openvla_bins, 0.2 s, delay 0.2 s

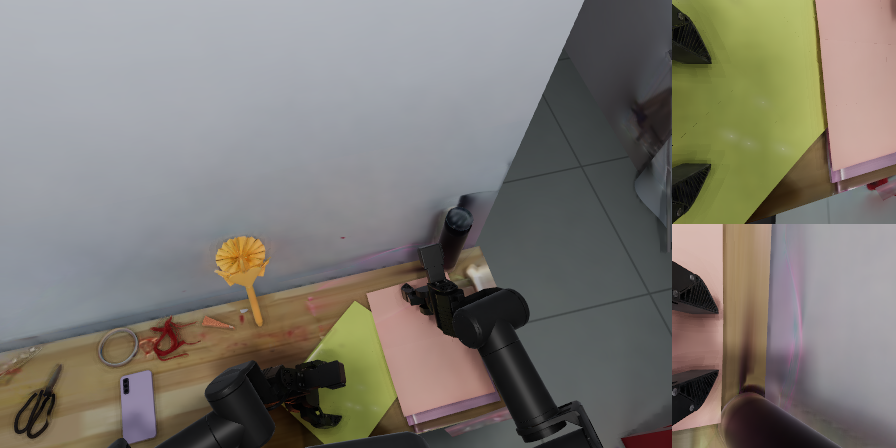R 204 146 1315, -13 -8 99, 96 -25 11, 52. L -1 380 1214, 53 34 78, 14 87 -48, 89. Camera 1252, -2 -48 -88

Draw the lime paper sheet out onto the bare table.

128 128 128 128 128 128 122 128 128 128 128 128 128 213
